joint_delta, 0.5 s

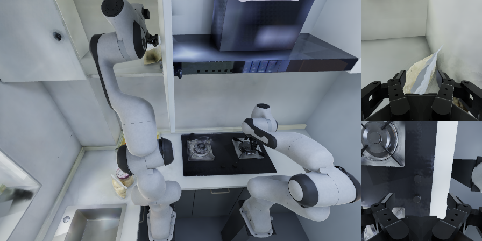R joints 1 -41 0 -155 -1 112 44, 321 -303 294, -2 -1 -100, -100 -4 2, 85. L joints 3 -14 4 -56 -15 95 -34, 456 309 922, 80 -17 -58, -19 -98 3, 52. Camera -384 201 1193, 73 -4 -68, -5 -100 0

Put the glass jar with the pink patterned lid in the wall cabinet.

L511379510417519485508501
